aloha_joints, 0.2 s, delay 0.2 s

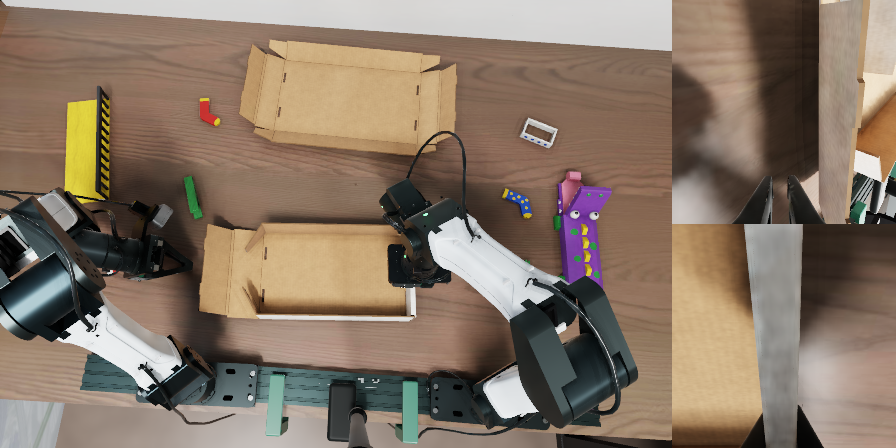R joints 33 95 53 -53 -3 29, 204 -110 42, -9 0 -100, 5 -100 -1, 8. L joints 41 113 56 -69 35 55, 199 299 48, 3 -75 -66, -3 -66 75, 8. Camera 10 23 925, 31 1 -95, 6 -100 1
[0.718, 1.966, 0.976, -1.212, 0.613, 0.956, 0.09, 0.583, 1.656, 0.931, -0.924, -0.051, 0.511, 0.09]

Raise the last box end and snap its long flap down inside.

[0.722, 2.004, 0.963, -1.185, 0.627, 0.905, 0.08, 0.568, 1.678, 0.912, -0.910, -0.041, 0.514, 0.00]
